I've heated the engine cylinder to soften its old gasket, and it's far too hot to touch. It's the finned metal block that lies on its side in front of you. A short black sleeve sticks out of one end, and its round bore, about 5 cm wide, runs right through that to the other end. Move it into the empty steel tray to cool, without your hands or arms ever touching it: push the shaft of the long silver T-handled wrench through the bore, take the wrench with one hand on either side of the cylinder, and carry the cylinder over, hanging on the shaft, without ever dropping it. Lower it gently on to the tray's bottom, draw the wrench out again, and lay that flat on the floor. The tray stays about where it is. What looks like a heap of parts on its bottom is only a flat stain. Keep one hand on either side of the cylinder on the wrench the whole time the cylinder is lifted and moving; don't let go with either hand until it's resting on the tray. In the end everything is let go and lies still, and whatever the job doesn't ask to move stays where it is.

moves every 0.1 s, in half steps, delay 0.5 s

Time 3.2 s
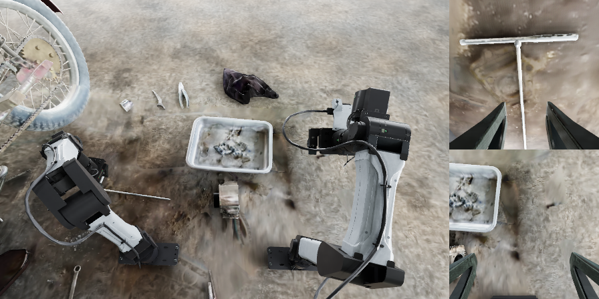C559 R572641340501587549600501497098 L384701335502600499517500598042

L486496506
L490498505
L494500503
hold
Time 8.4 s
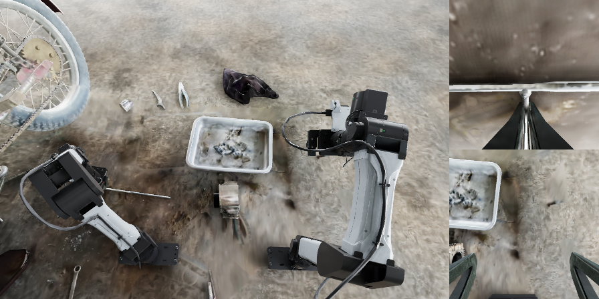C559 R572644339500588547600501499097 L377719336499600500514500599007

R463526488507458507494 L552460502501488511494
R465526488506462505500 L559466494499488507494
R464528486507460507494 L566470493499486507494
R461528486510458507494 L568472491499484507494
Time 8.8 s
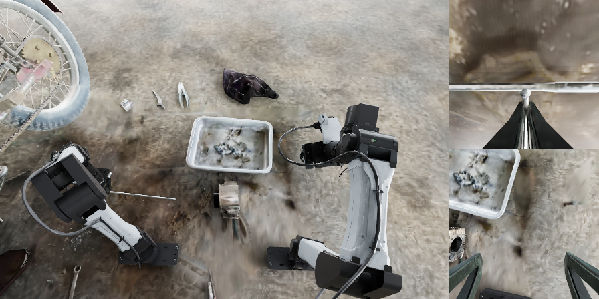C559 R567653336488589544598504519087 L385713331504600492514507599007

R464526486507462507500 L566474490499484507494
R461530486507458507494 L568474491502484507494
R457536485509452508494 L572474489502484507494
R464526486509462508500 L553476492503486506494
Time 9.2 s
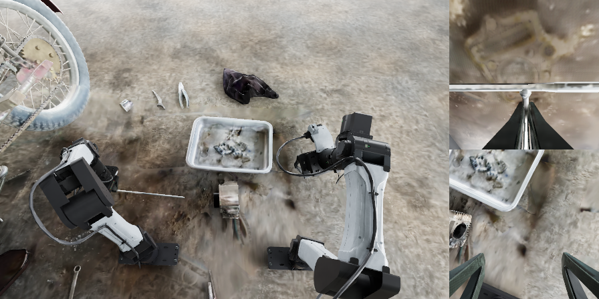C559 R562659334478589541593507536080 L394710330502599490512510599007

R462528485509458508494 L538478497506486505494
R457534485510454509494 L530478500507488504494
R450546481508446510491 L523480502506492503494
R444548479508442510494 L514480505506492503494
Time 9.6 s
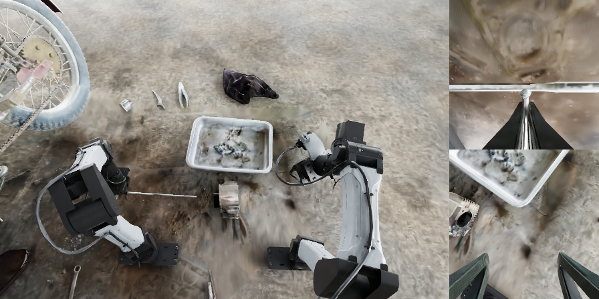C559 R558666331469588535585509552071 L406709327501599486508513599007

R444550479509440511492 L509482505506494503494
R447552478508442512494 L506482505506496500494
R449550478506444511491 L506482505506498500494
R452544481506448511494 L506482505506498500494
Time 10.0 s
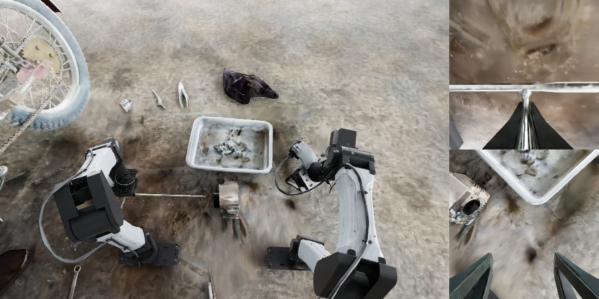C559 R554673328460587528573512568063 L412708326500599486504514599007

R460534485506456511500 L503484508507498501494
R465526488506464511494 L503488508
R468522490506468511494 L502492507
R471518490505474510500 L500496506
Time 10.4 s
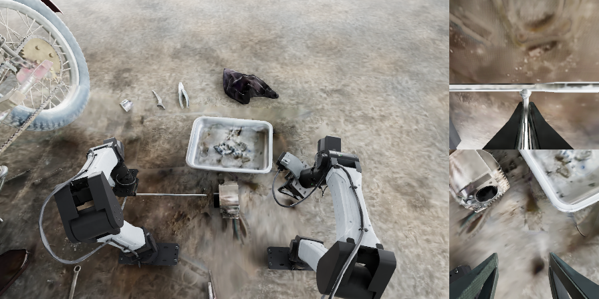C559 R548681324451586518554513583053 L413708326500599486502514599007

R473516491503478508500 L500496506
R476512491503480508500 L499496507
R478508494503484508500 L499496507
R478508494502484507500 L497496506
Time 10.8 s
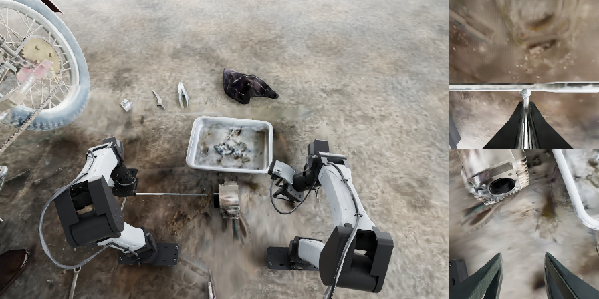C559 R543689321446584506532515594044 L413706325499599487501513599007

R478510494502484507500 L499498504
R478512494502486507500
R483508495502490507500
R486502495502492507500
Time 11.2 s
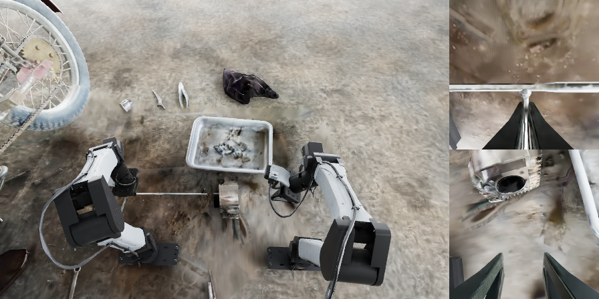C559 R540692320445583501523514596042 L414706325500599487501513599007

R487498496502494507500
R486498498502496507500
R487498496500496508500
R487498496499496507500
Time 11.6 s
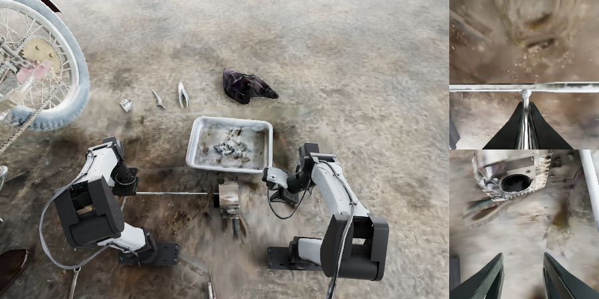C559 R539694320444583498517514598042 L414706326500599488501512599007

R490498499500498506500
R493498499
R496498499
hold
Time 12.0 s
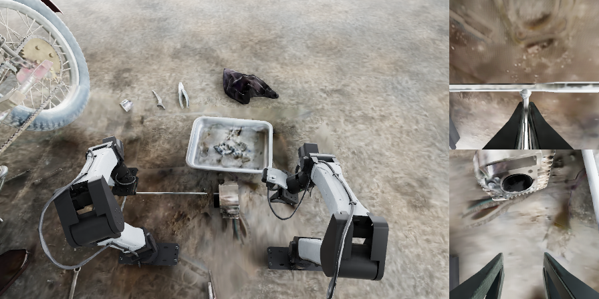C559 R539695319444583497515514598042 L413706326500599488501512599007

hold
hold
hold
L500500497
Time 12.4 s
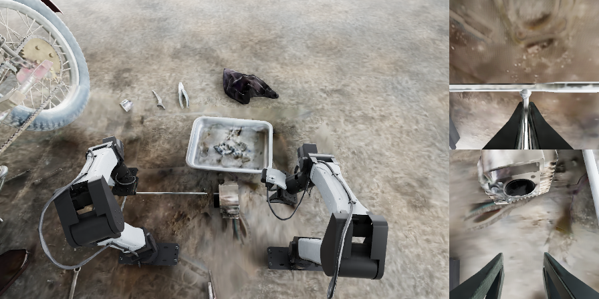C559 R537695319442581496514514598042 L414706326500599488501512599007

R501500499 L500500494
R503502497 L501502487
R503502494 L502504480
R504500493 L504506471497498500494
R505500494 L507512463
R507500493 L515516460494498497494
R507502493 L524516462494498497494
R507502493501502499500 L548514468494498497494
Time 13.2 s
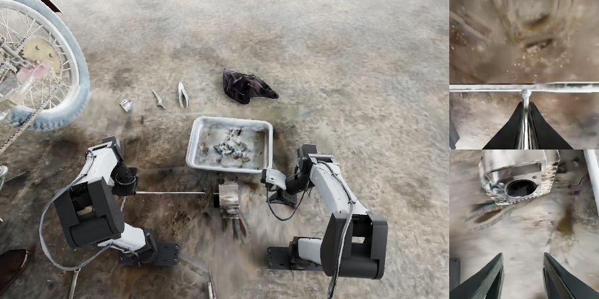C559 R537695319441581496514515598042 L413705326499599489501511599007

R508502491 L572514474494496497494
R510502492 L587514479494496497494
R508502494501504499500 L590514482493494499494
R510502495 L567514480491490498494
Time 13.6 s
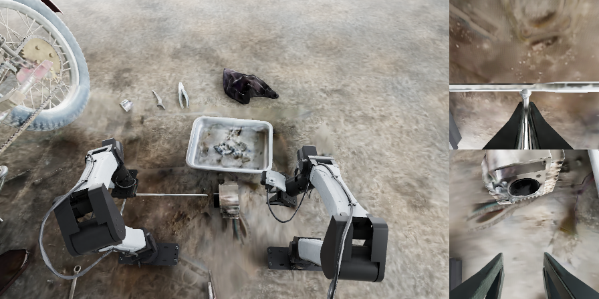C559 R537695317441581496513515598042 L414705324499600491501510600007

R506506497 L564514483490490499494
R501512499 L570512485490494499494
R500510497 L559512486492496500494
R493518499 L560512490492494500494
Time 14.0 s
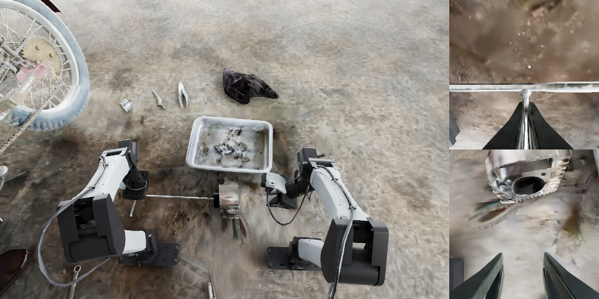C559 R537696316441581496513515598042 L426705323498600492506508600007

R486524501 L566510495492496500494
R484522497 L559510500492496500494
R484526494494506500500 L562506503494496500494
R481528497494506500500 L565506503496498502494
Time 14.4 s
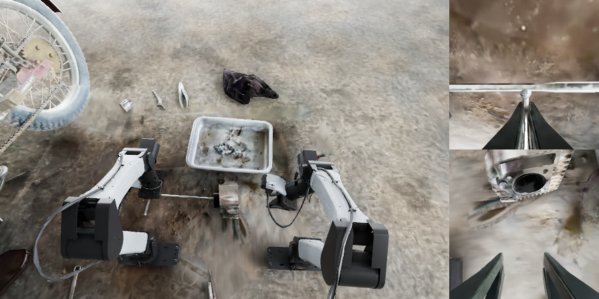C559 R537697315441581497513514598042 L438705324499600492508508599007

R483526495494506500500 L561506501
R484522494492506500500 L552508499494496500494
R487520496492506500500 L544508499494496500494
R489518498492506500500 L538508500
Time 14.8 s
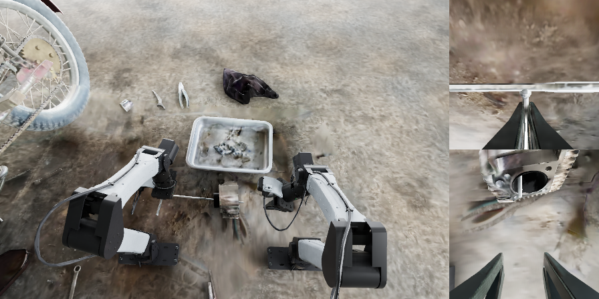C559 R535701315442581498513511599042 L449705324499600490511510599007

R490516496493506499500 L531510499
R493514496493506499500 L525510499496496502494
R496512496493506499500 L521510498
R497512497493504499500 L520508499
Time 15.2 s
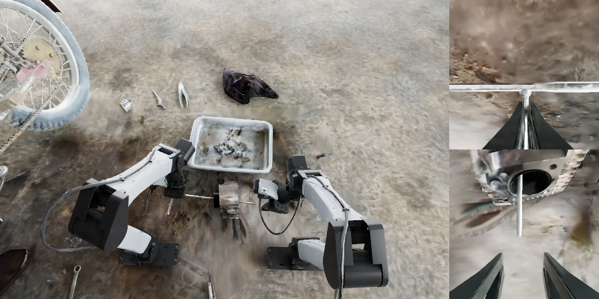C559 R532705315442581499513510599042 L459705324498599490514510599007

R497512497493504499500 L518508501497498500494
R497512497493504499500 L518510501
R497512497494504500500 L517510499496500502494
R497510497496504499500 L511510499
